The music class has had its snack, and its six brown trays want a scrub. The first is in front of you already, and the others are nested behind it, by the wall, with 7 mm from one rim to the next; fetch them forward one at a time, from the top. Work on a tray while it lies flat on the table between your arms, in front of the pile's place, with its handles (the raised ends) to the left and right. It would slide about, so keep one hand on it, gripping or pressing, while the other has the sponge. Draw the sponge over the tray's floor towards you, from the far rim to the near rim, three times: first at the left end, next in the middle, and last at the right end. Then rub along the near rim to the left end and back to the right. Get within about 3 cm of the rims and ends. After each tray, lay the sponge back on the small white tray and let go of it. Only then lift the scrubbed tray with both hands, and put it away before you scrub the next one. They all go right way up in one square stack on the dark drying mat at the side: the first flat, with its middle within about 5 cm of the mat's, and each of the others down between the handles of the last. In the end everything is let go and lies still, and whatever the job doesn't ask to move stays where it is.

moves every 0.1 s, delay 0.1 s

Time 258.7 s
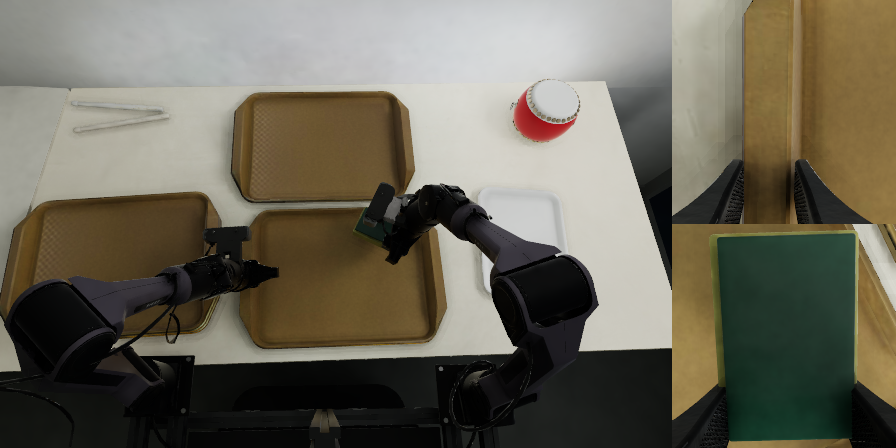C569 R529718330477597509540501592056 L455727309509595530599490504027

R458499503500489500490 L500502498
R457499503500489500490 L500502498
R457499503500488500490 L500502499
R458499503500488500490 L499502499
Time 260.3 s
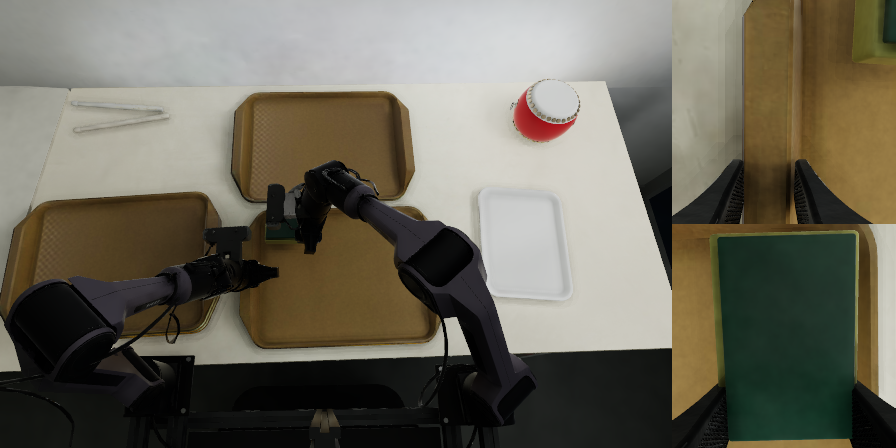C569 R483721334476597498499502600056 L455727309509595530599490504027

R496507502 L499502499
R495506502 L500502499
R495505503 L500502498
R494504503502498501490 L500502498
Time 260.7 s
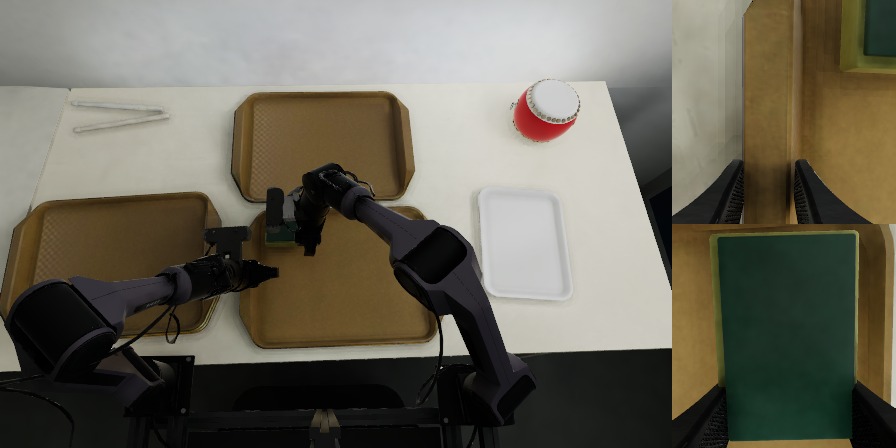C569 R483725334477597497498503600056 L455727309509595530599490504027

R493504504502497501490 L500502499
R493502504502498501490 L499502499
R494499504 L499502499
R495497503 L500502499
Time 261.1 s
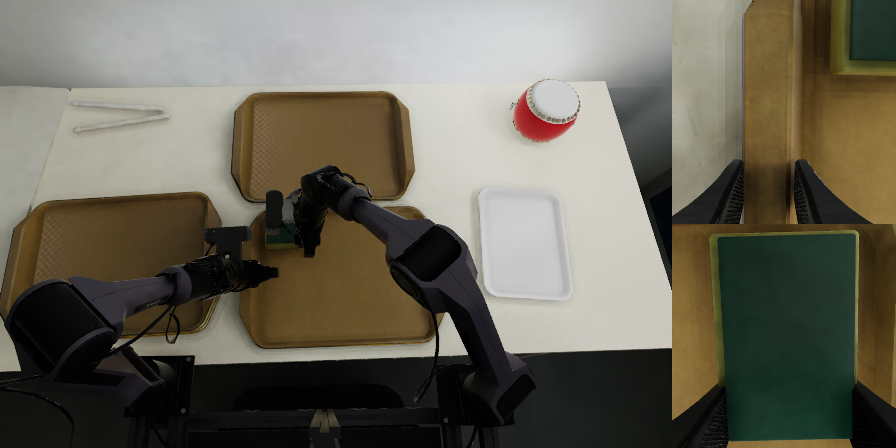C569 R483728334478597496497503600056 L455727309509595530599490504027

R495495503 L500502498
R495495503 L500502498
R496495503 L500502499
R496495503 L499502499
R496496503 L499502499
R497496502 L500502499
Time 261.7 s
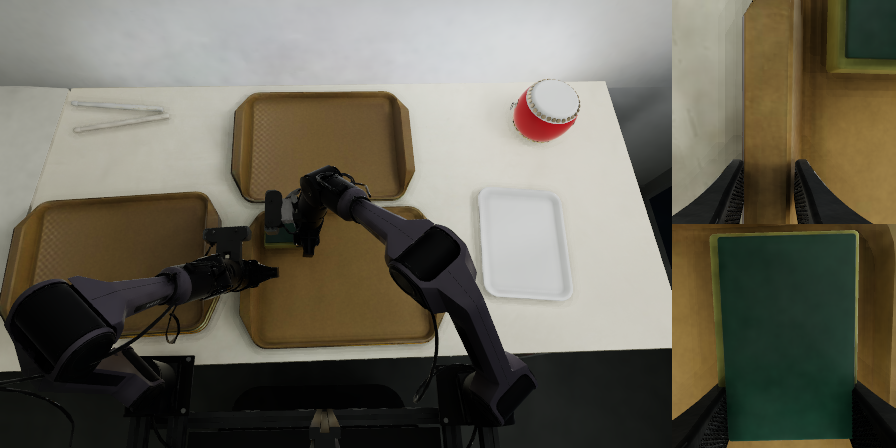C569 R482727334477597497497502600056 L455727309509595530599490504027

R499498501 L500502498
R500499501 L500502498
L500502499
L499502499
L499502499
R500508502 L500502498
R500518503 L500502498
R501517487 L500502499
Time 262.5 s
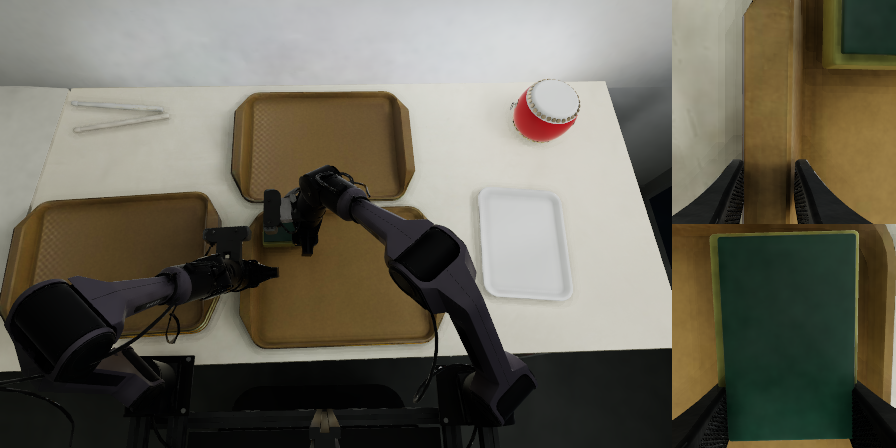C569 R481728335476597498496501600056 L455727309509595530599490504027

R503513471 L499502499
R504507461 L499502499
R504505453497500499490 L500502498
R505506449496501499490 L500502498
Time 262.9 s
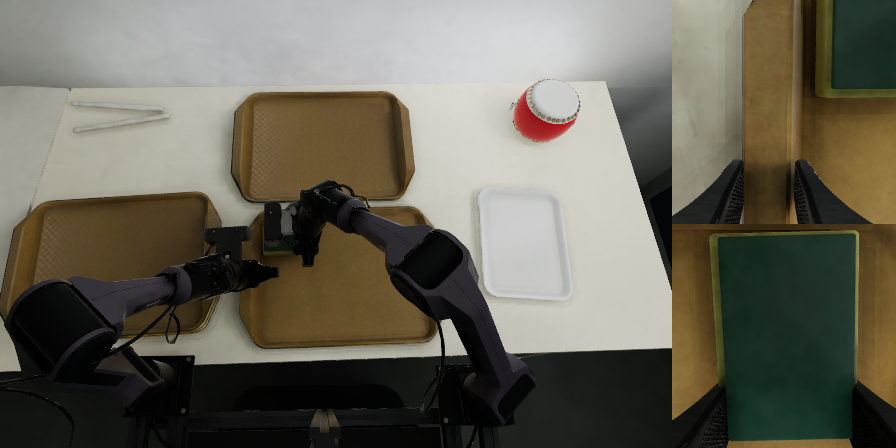C569 R481730327476597501494498600056 L455727309509595530599490504027

R506506451496501499490 L500502499
R506506452496502499490 L499502499
R507506451497502499490 L499502499
R507506453497502499490 L500502499
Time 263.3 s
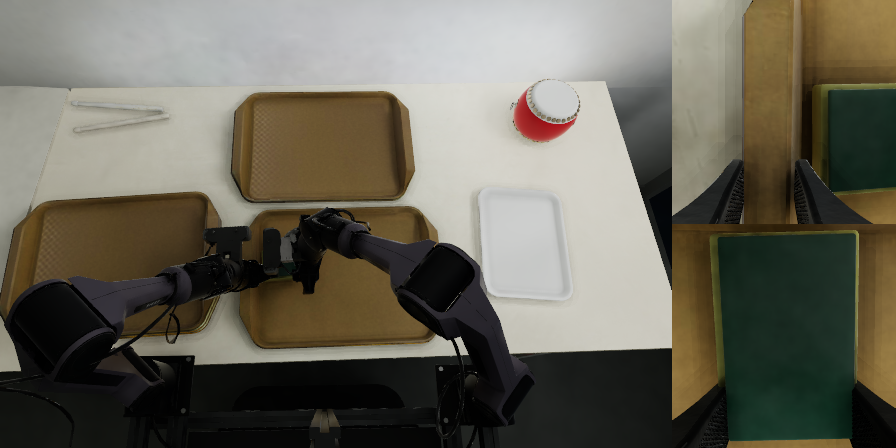C569 R482730313475597500493499600056 L455727309509595530599490504027

R507506452497502499490 L500502498
R508506452497502499490 L500502498
R508506453497502498490 L500502499
R508506453497502498490 L499502499
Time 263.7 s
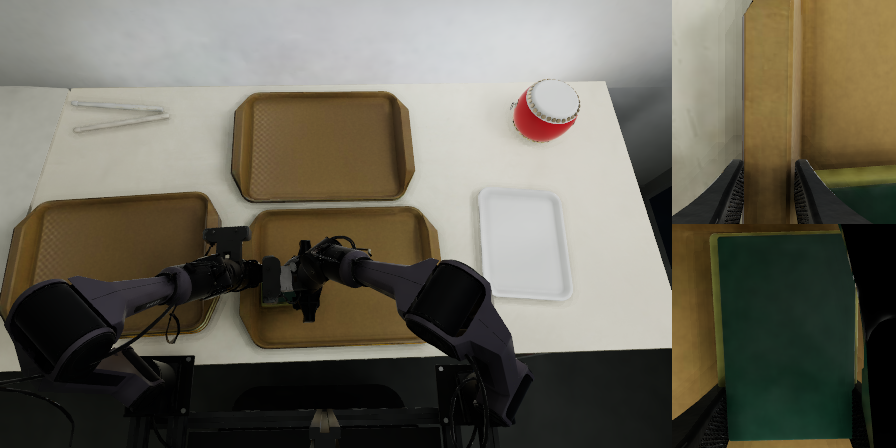C569 R482730299475597500493498600056 L455727309509595530599490504027

R509506452497503498490 L499502499
R510506454497502498490 L499502499
R509500469497502498490 L500502498
R508495483497502498490 L500502498
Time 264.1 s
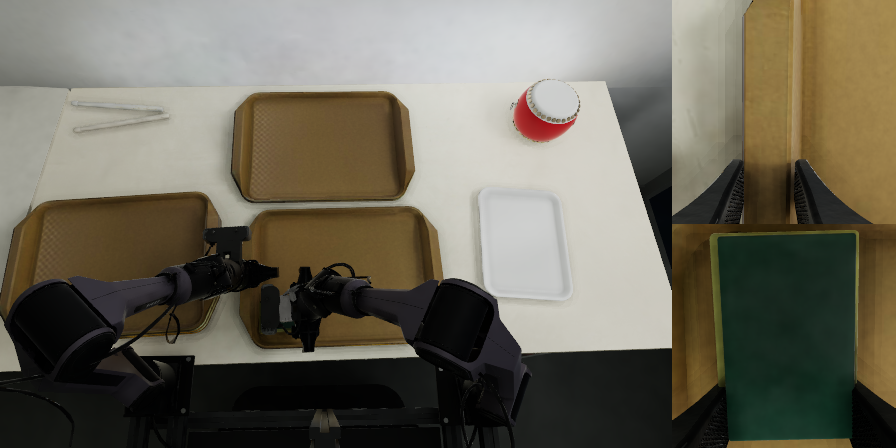C569 R482730286475597499494499600056 L455727309509595530599490504027

R514493505498502498490 L500502498
R520492520498501498490 L499502499
R524494528499501497490 L499502499
R526496533 L499502499
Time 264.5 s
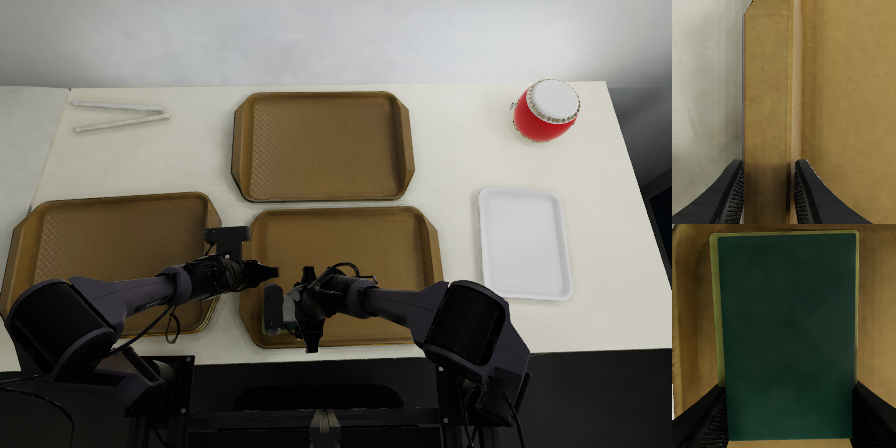C569 R486727291475597499495500600056 L455727309509595530599490504027

R525497533 L500502498
R522497532 L500502498
R520497533 L500502498
R520499534 L499502499
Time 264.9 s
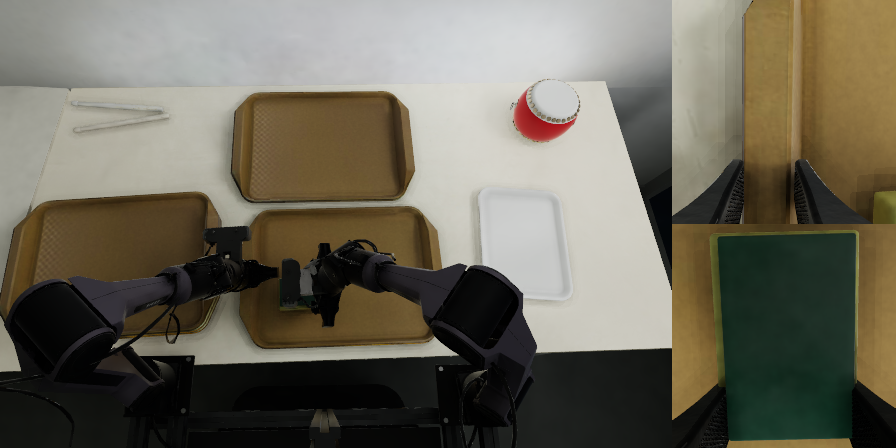C569 R493726302476597500495499600056 L455727309509595530599490504027

R520500532 L499502499
R521503532 L500502499
R521505532497500499490 L500502498
R520506530497501499490 L500502498
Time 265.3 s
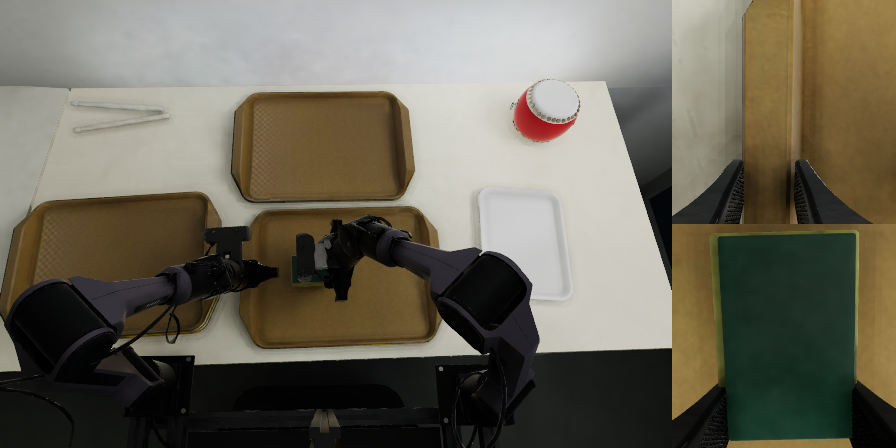C569 R500725315476597501495498600056 L455727309509595530599490504027

R521507531497501499490 L499502499
R521507532497501499490 L499502499
R520507530497500499490 L499502499
R520508530497500499490 L500502498
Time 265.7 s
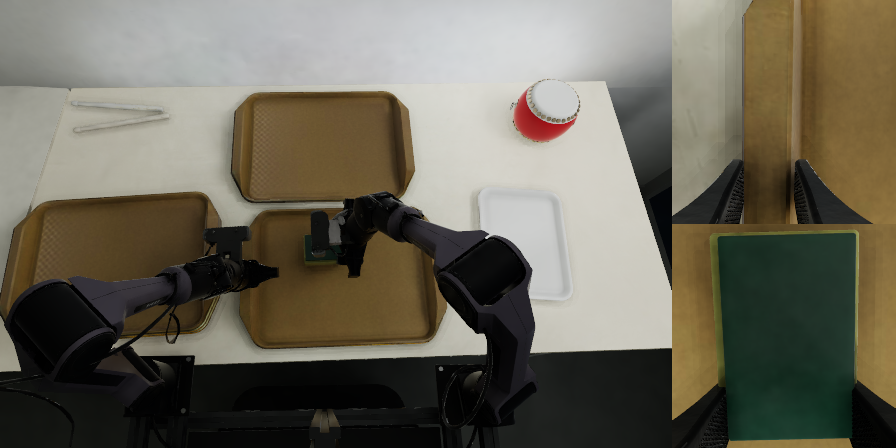C569 R506726327476597501495498600056 L455727309509595530599490504027

R521509531497500499490 L500502498
R521509530497500499490 L500502498
R515512517497500499490 L499502499
R509515505497500499490 L499502499
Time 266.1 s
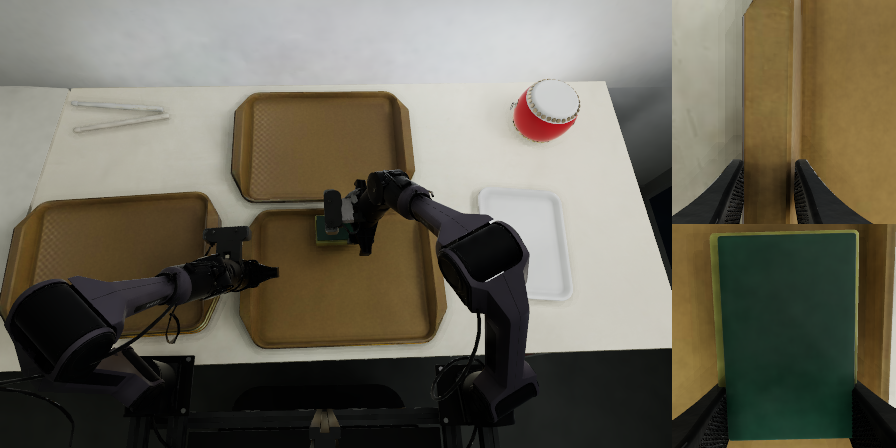C569 R512728338475597501496498600056 L455727309509595530599490504027

R506513482497500499490 L499502499
R505509466497500499490 L500502498
R504506458 L500502498
R504506451496500500490 L500502498
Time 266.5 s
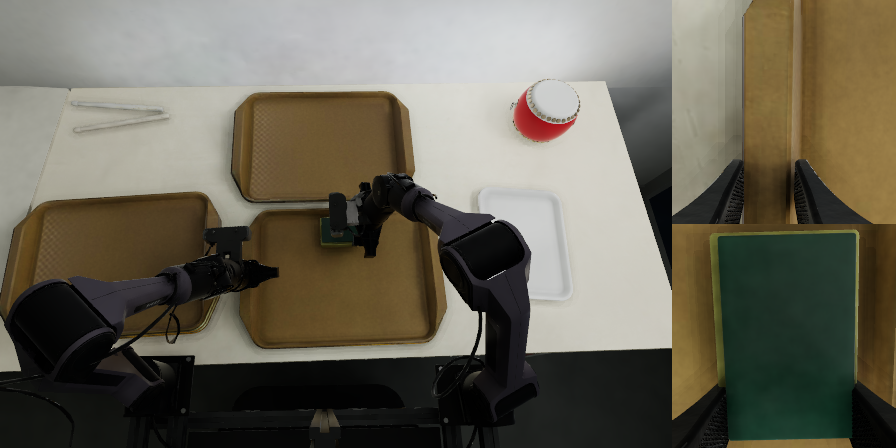C569 R513730333476597502496497600056 L455727309509595530599490504027

R505507448496500500490 L499502499
R506507449496500499490 L499502499
R506507449496500499490 L499502499
R506507447496500499490 L500502498
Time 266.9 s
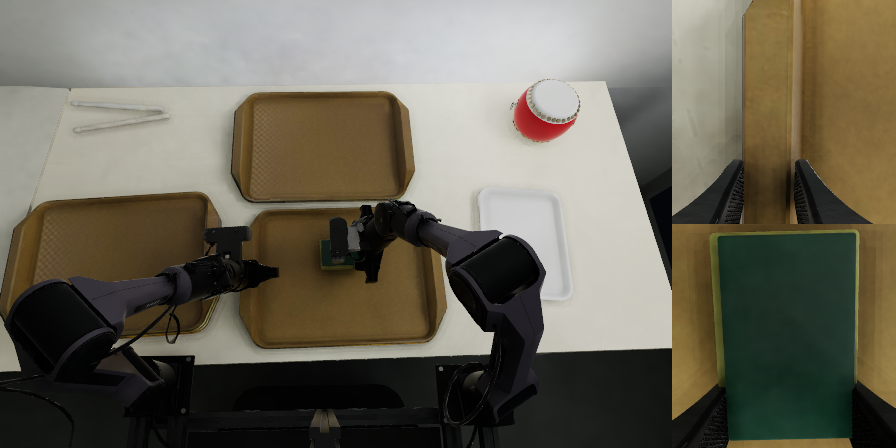C569 R513730319475597501495497600056 L455727309509595530599490504027

R507507449496501499490 L500502498
R507506448496501499490 L500502499
R508506448496501499490 L499502499
R508506449496501498490 L499502499
